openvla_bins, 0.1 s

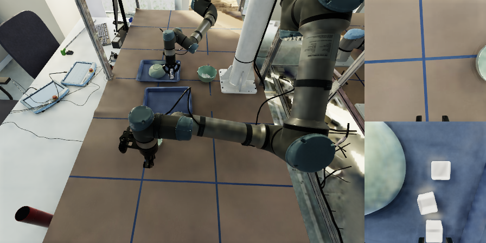R -79 -357 1450, 4 72 70, 98 -17 12, 30. L -131 167 806, -3 58 81, 9 -81 58, 29. Camera 999, 0 -59 -81

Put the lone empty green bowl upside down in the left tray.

128 125 125 128 128 128 87 128 128 128 128 128 128 86
